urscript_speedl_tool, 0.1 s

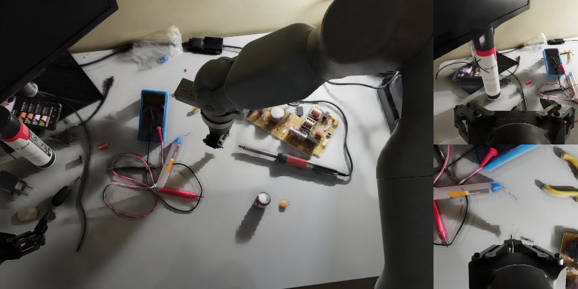R 6 976 352, 1 100 -1, 42 0 91, 3. L -377 826 171, 10 59 80, 99 4 -15, 102. Camera 999, 0 94 34, 100 0 0

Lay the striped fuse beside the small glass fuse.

speedl(in_tool([0.003, -0.006, 0.028, 0.00, 0.00, 0.00]), a=5) # right
rq_move(255) # right
speedl(in_tool([0.000, 0.000, 0.000, 0.00, 0.00, 0.00]), a=5) # left
rq_move(0) # left
